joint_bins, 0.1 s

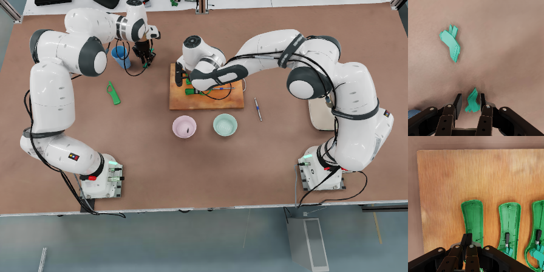R joints 47 44 10 -89 -8 131 -30, 391 52 50, -1 -1 -100, 100 1 -1, 5. L joints -25 43 7 -95 -2 127 11, 606 339 16, -14 9 -99, -47 -88 -1, 34. Camera -230 25 1098, 33 0 -94, -4 -100 -1

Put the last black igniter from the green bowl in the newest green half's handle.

128 128 128 128 128 128 128 0 128 128 128 128 128 128 128 98
